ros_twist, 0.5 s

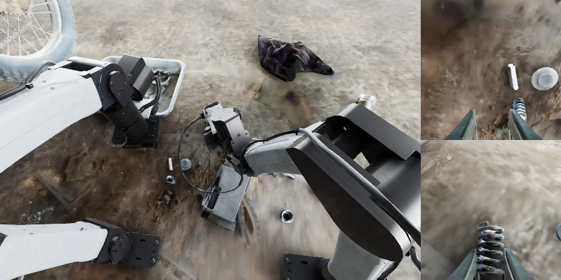R 368 61 15, 64 48 -60, 60 -80 0, 21. L 246 209 110, 0 0 -100, 12 -99 0, 28. Camera 52 -2 562, 44 10 -89, 11 -99 -5

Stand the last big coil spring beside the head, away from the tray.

right_twist: {linear: {x: 0.016, y: 0.015, z: 0.131}, angular: {x: 0.08, y: -0.09, z: 0.00}}
right_gripper: {position: 0.010}
left_twist: {linear: {x: 0.000, y: 0.000, z: 0.000}, angular: {x: 0.00, y: 0.00, z: 0.00}}
left_gripper: {position: 0.028}
